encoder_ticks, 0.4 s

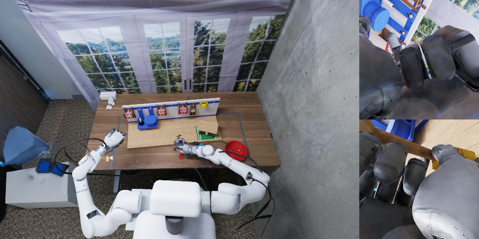R joints -22 -58 -68 -113 -137 8 -15, 512 1 96, 93 29 -23, 29 -96 -4, 10, tips -51 -148 239, -49 -165 239, -21 -128 155, -1 -126 152, 16 -134 143. L joints 80 30 -49 -118 67 -58 -3, 447 358 258, 63 11 -77, 74 -37 56, 30, tips -72 153 216, -71 190 216, -33 154 119, -11 157 116, 4 170 108. Camera -157 -15 1381, 55 0 -83, 1 -100 0
1803,1393,1276,757,491,2137,1872,10,-51,-148,239,-49,-165,239,-21,-128,155,-1,-126,152,16,-134,143,2964,2393,1489,707,2809,1387,2019,30,-72,153,216,-71,190,216,-33,154,119,-11,157,116,4,170,108

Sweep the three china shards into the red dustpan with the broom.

1877,1502,1288,879,537,2203,1833,0,-51,-148,239,-49,-165,239,-21,-128,155,-1,-126,152,16,-134,143,2964,2393,1489,707,2809,1387,2019,32,-72,154,216,-71,190,215,-33,154,119,-11,157,116,4,170,108
